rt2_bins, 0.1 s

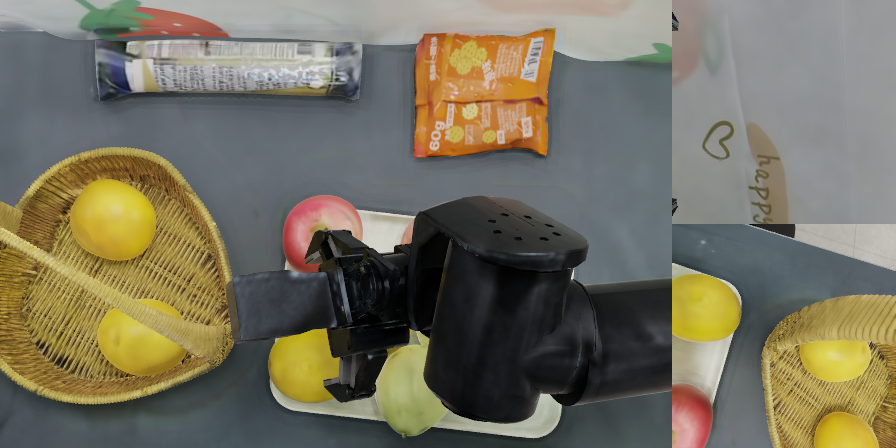R 206 14 125, -11 36 -93, 99 14 -6, 107. L 455 330 275, 92 -27 -30, -29 -96 -2, 107. Camera 176 2 912, 16 0 -99, -1 -100 0

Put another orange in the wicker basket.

0 125 127 128 128 128 129 0 128 128 128 128 128 128 0
